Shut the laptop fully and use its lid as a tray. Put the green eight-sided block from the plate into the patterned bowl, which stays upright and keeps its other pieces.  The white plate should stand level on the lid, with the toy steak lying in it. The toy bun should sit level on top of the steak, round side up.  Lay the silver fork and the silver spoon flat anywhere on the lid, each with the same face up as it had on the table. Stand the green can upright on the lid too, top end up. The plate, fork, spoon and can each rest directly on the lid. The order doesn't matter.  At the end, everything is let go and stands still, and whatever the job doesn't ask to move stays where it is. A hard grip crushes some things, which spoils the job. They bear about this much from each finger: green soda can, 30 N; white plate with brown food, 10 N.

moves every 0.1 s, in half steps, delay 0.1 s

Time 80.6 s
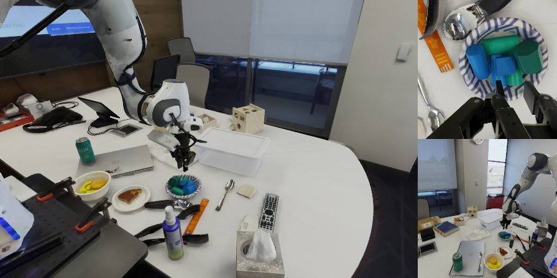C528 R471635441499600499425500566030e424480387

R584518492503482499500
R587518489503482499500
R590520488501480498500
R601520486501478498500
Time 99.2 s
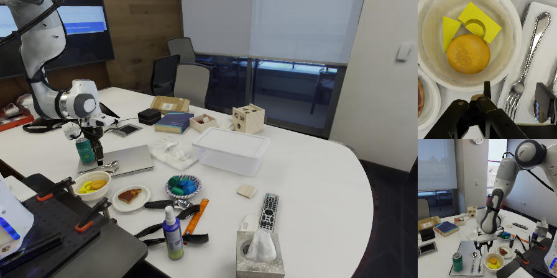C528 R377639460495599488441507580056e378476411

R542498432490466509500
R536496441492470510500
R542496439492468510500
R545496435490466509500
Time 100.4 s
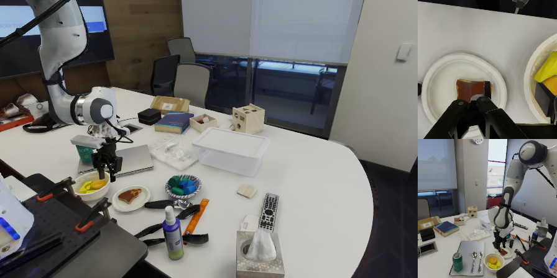C528 R398640430494594467408508539056e394473404

R553500436491468507500
R545500446493470508500
R548506443493470508500
R552510440491468507500
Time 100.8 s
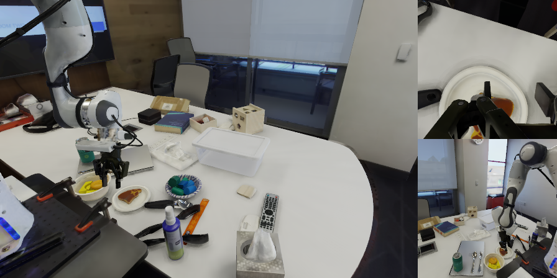C528 R405641420496592461403506524056e397473403

R550512446493470508500
R546534451493472508500
R542554456493474508500
R537570458494476506500
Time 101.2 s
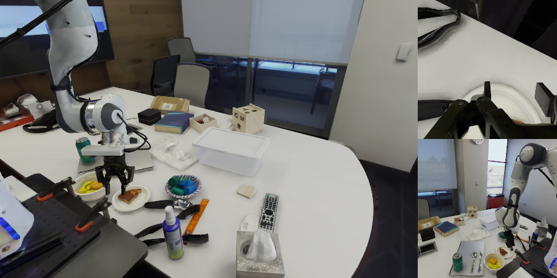C528 R412641411499590456400503508056e400474402

R526564475496484505500
R520570497501490503500
R516568510504494501500
R513568516506494500500
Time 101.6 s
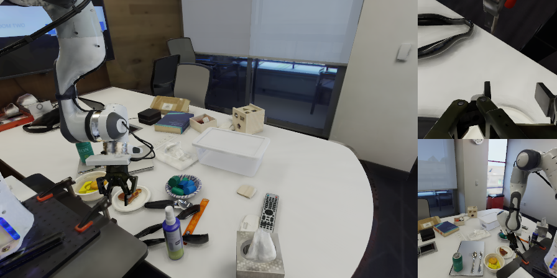C528 R415647404500587451400500499056e403479405

R513564516506496500500
R511560517504496499500
R510548519
R510542521
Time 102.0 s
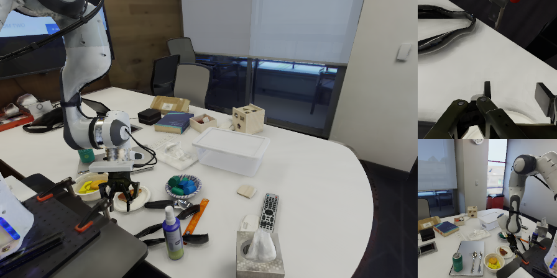C528 R416653403500587451400499498056e405484408

R507540522507498498500
R508542520507498498500
R508542520507498498500
R506542517505500498500
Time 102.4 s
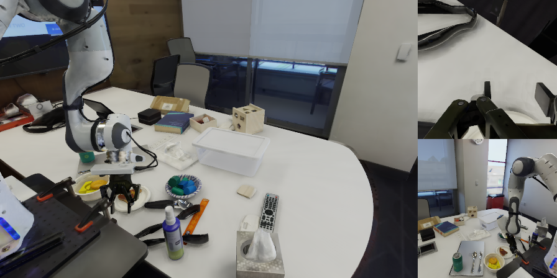C528 R416656403501587451400499497056e405486410

R506538519505500498500
R506532519505500498500
R506528519507500498500
R506524519507500498500
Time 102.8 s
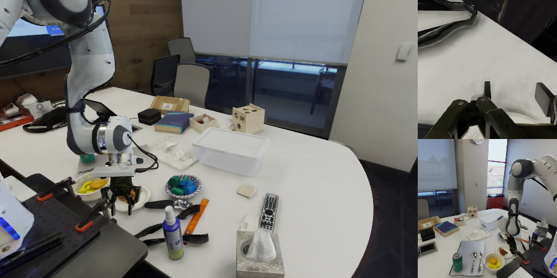C528 R417658403500587451400499497056e406489411

R506522519507500498500
R506522519505500498500
R505520515
R503516510
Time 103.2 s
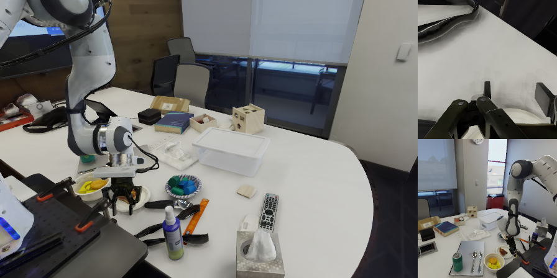C528 R417659405501588452400499496056e406490411

R501510504
R499504502
hold
R498496499
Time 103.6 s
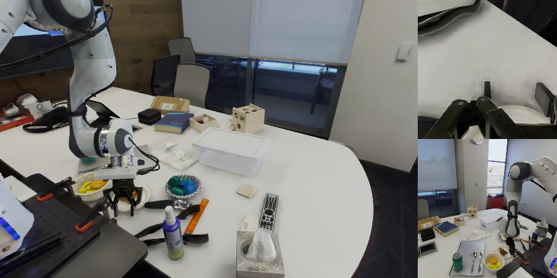C528 R417661405502588453400499495056e406492413

R498494499
R498494499
R498494499
R498494499
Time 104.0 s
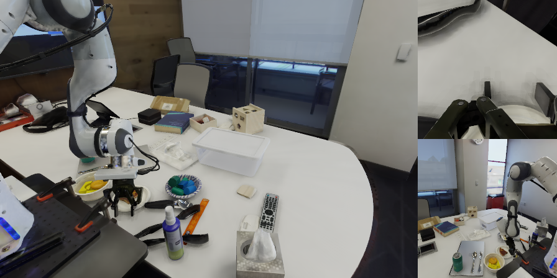C528 R418661406502588453400500496056e406492413

R498494499
R498494499
R498494499
R498494499
R498496499
R497496497
R497496497
R497498497
R497498497
hold
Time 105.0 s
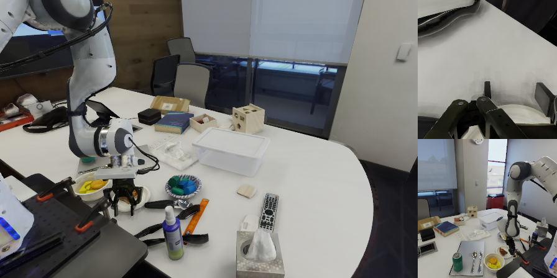C528 R417661406501588453400500497056e405491413

hold
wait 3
R502500511500498500500
R505500521500496500500
R505500540
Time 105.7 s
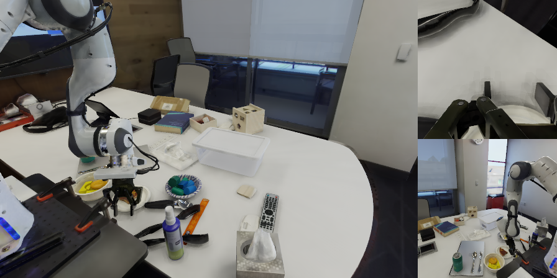C528 R417661406501588453400500497056e405491413

R505502555
R505502568
R506504572
R506506572
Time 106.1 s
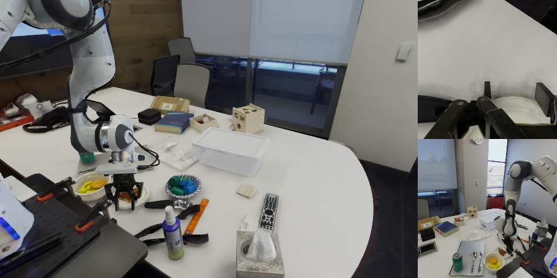C528 R417660413502588453400500496056e404491413

R504508572
R504512570
R504516570
R505520563
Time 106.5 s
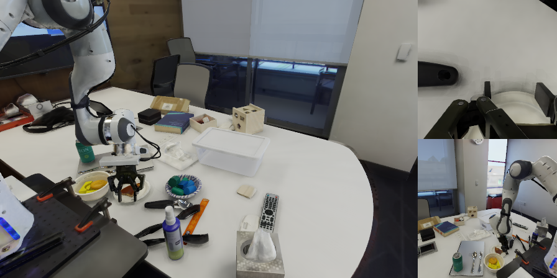C528 R416658423502589454400500496056e403491413

R504522559
R505524544
R506524536
R507522522
